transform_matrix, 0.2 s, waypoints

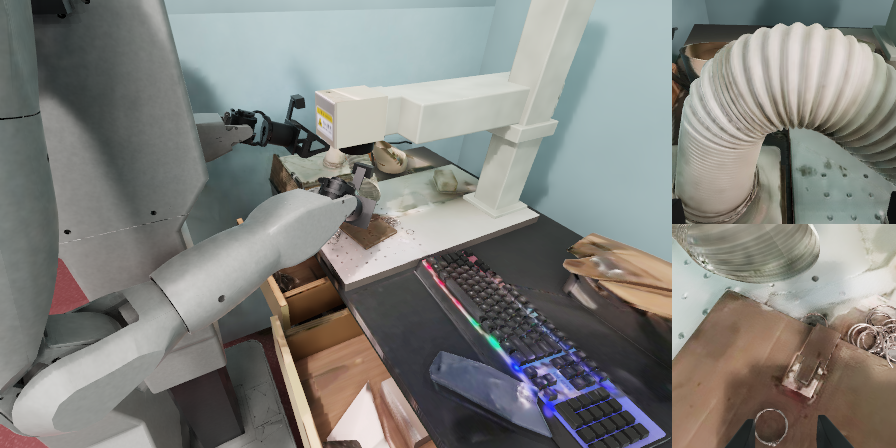R 460 11 56, 58 52 -63, 62 -78 -8, 27. L 451 228 161, 94 -3 -34, -2 -100 3, 89. Camera 114 -562 508, 36 73 -59, 90 -44 0
right matrix: 0.537 0.615 0.577 0.460 0.344 -0.784 0.516 0.011 0.770 -0.079 -0.633 0.056; gripper: 0.027
left matrix: 0.336 -0.022 0.941 0.451 0.025 -0.999 -0.032 0.228 0.941 0.035 -0.335 0.161; gripper: 0.089

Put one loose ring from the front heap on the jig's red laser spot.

right matrix: 0.541 0.580 0.609 0.441 0.340 -0.813 0.473 -0.022 0.769 -0.048 -0.637 0.057; gripper: 0.034
